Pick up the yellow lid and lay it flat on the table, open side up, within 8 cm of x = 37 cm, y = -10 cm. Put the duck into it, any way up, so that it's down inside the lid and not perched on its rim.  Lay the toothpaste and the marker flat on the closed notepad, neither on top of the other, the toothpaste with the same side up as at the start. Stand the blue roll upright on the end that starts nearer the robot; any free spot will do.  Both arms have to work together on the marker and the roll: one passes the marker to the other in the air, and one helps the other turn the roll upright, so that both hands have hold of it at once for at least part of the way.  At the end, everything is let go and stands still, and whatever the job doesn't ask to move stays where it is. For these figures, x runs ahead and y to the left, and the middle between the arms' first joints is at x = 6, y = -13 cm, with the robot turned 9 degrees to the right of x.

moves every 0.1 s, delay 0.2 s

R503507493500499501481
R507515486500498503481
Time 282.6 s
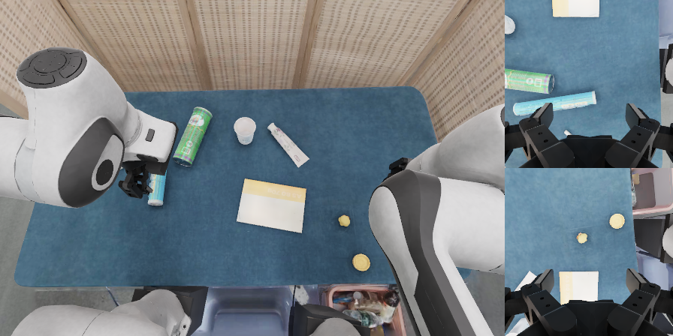C569 R569647284500600499484499401085e551562167 L444646303499600500483500401085e427562186

R511521481501497504485
R513521482501497504494
R512522483501497504500
R512523484501497504500
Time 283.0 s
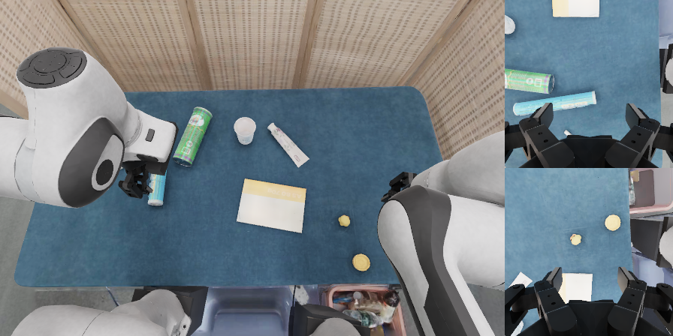C569 R572653278496600499487498401066e551564164 L444646303499600500483500401085e427562186

R512524486501497504500
R512524487500497504500
R511525488500497504500
R511527489501497504500
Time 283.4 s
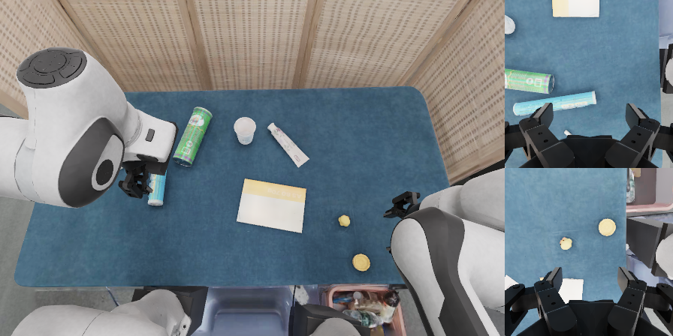C569 R577663272489599499492498400066e551565162 L444646303499600500483500401085e427562186

R510528490501497504500
R509529491501496504500
R507529492500496504500
R506529492500497504500
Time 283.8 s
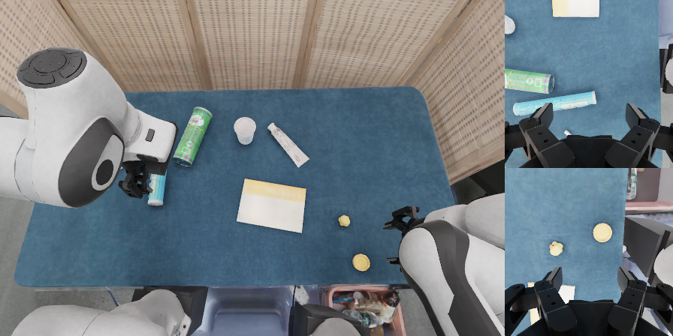C569 R581674267483599499497498400066e553563165 L444646303499600500483500401085e427562186

R505529492500497504500
R504529493501497504500
R501530494501497504500
R499530494501497504500
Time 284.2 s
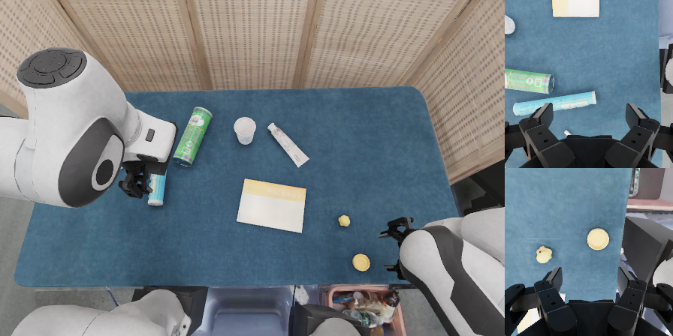C569 R583686263477597498502498400066e558559174 L444646303499600500483500401085e427562186

R497530494500497504500
R497528495500498504500
R498517498
R499514499501499502500
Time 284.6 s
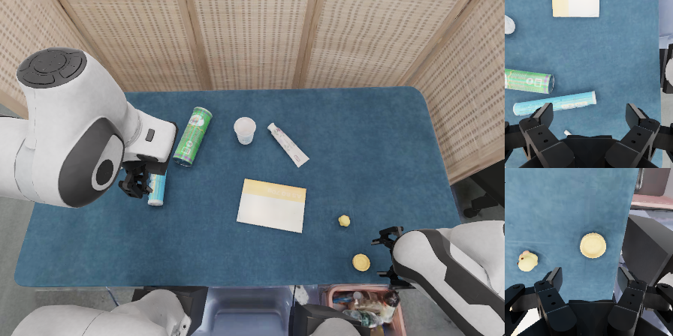C569 R582699260471596497506498400066e564556185 L444646303499600500483500401085e427562186

R498514499501498502500
R498517497
R499514499500499501500
R499506500
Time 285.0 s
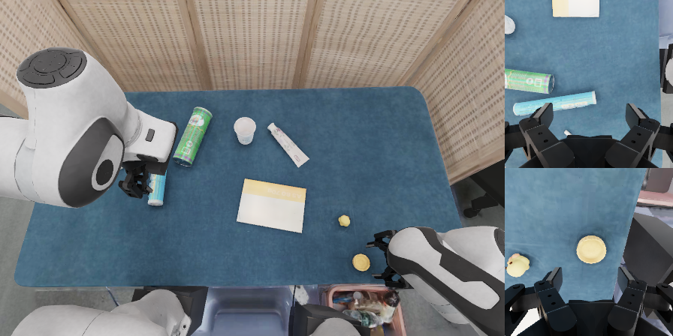C569 R581705259469595497508499400066e568555194 L444646303499600500483500401085e427562186

R501506500
R500506500500499501500
R499508499
R501508499
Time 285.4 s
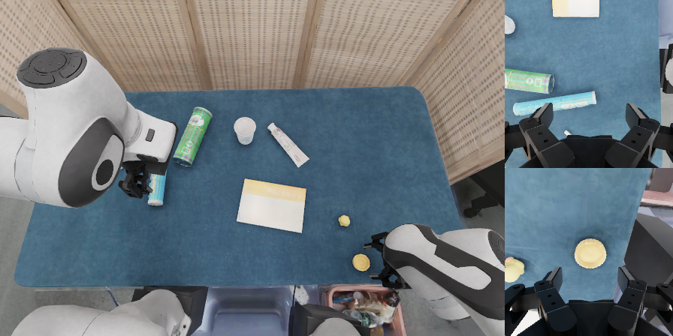C569 R581709258467594497509500400066e569555201 L444646303499600500483500401085e427562186

R501508500500499501500
R500506500
R501503501
hold
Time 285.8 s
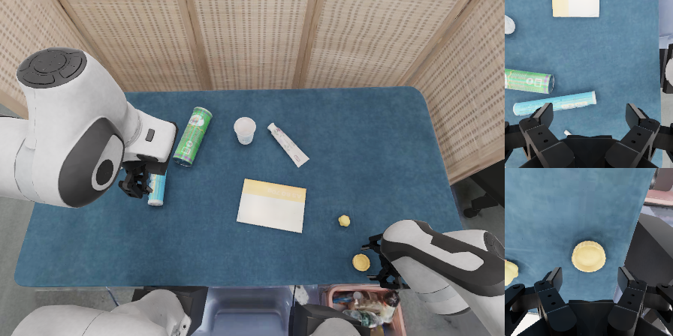C569 R580712258466594496510499401066e570555206 L444646303499600500483500401085e427562186

hold
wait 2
R499503500501500502500
R498505500500500505500
R499510500499500505500
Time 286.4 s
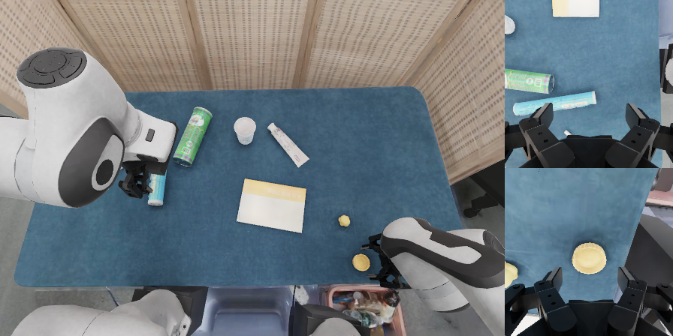C569 R580712258465594496510500401066e569555210 L444646303499600500483500401085e427562186

R502511502499500504500
R500511502
R500509501500500503500
R500507501
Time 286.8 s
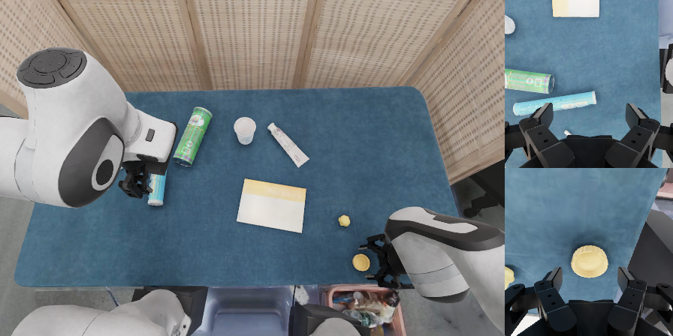C569 R580715258460592496510500400066e568556219 L444646303499600500483500401085e427562186

R500507501
R500508501
R499507500
R501504500
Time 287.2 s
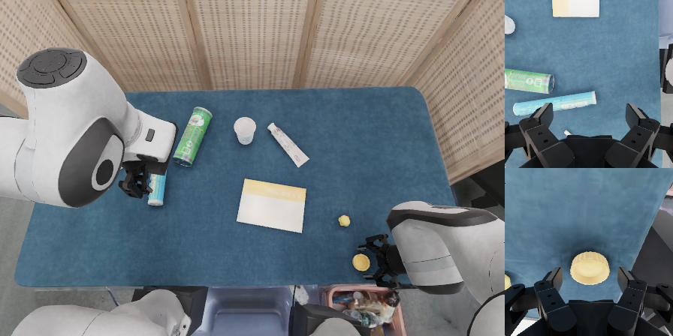C569 R580719258458591496510500400066e565558228 L444646303499600500483500401085e427562186

hold
hold
hold
hold
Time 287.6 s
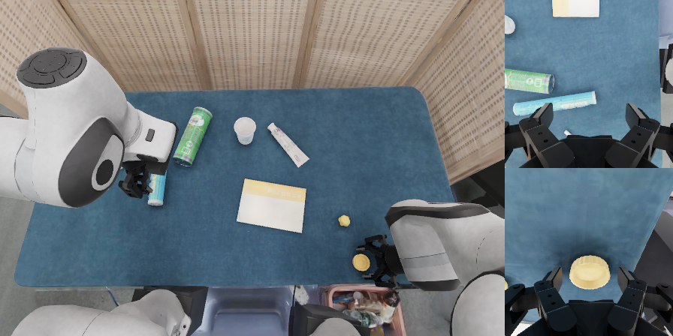C569 R580720258458591496510500400066e564559231 L444646303499600500483500401085e427562186

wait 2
R500500500500500500460
R500499500500500500460
R500499500500500500460
R500499500500500500460
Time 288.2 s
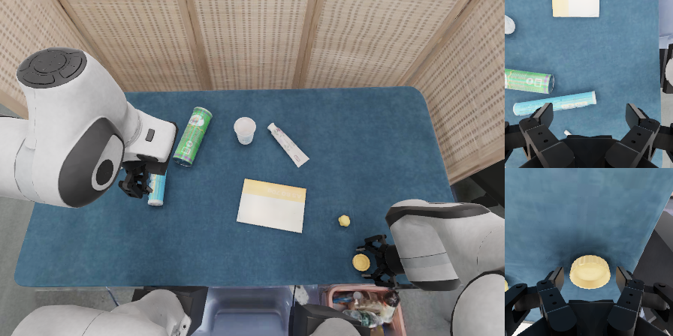C569 R580720258458591496510500401058e564559231 L444646303499600500483500401085e427562186

R500500499500500500460
R500499500500500500460
R500490500500500500460
R500480500
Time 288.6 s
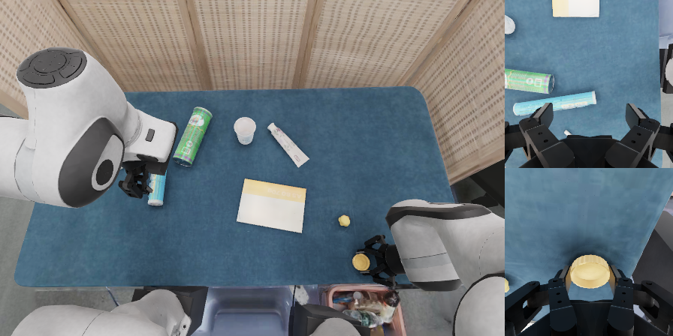C569 R580720258458590496510500401044e565558229 L444646303499600500483500401085e427562186

R499477500
R500481498
R502492498
R501497500
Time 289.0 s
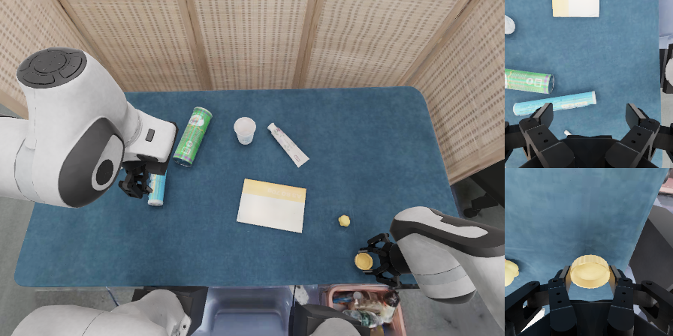C569 R579713258457590497510501400044e569555215 L444646303499600500483500401085e427562186

hold
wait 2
R496491502
R492481504
R482478508
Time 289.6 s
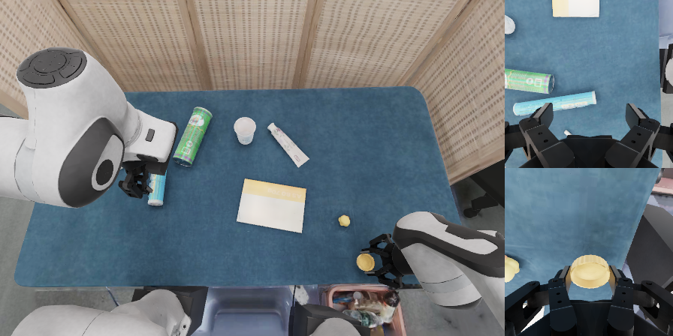C569 R580711258458590496510500401044e570555208 L444646303499600500483500401085e427562186

R476484508
R471493509
R472494513
R471495515
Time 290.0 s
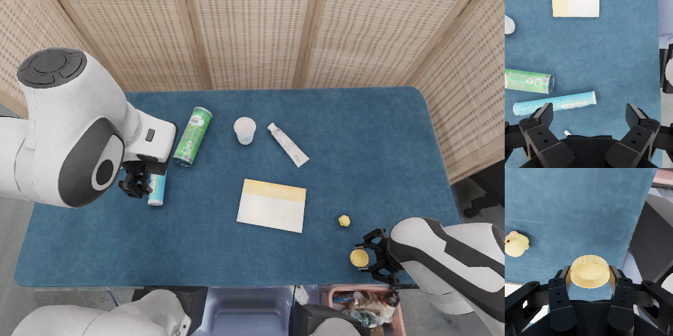C569 R572704261457590496510500401044e570555196 L444646303499600500483500401085e427562186

R471497515
R472499515
R473499515
R473500516
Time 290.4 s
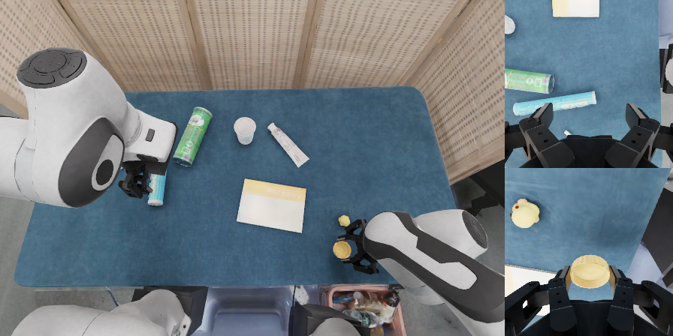C569 R560702266457590496510500401044e570555196 L444646303499600500483500401085e427562186

R472500517
R472501517
R473501516
R473500515
